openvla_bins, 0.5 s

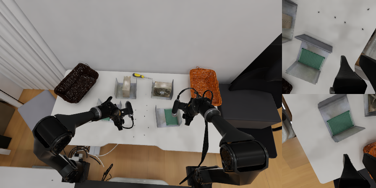R 247 110 832, -1 31 95, 30 -91 30, 30. L -120 148 870, 7 36 93, 29 89 -36, 30. Camera 1021, 0 -46 -89

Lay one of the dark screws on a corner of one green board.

116 139 161 113 116 94 76 156 167 155 118 136 167 76
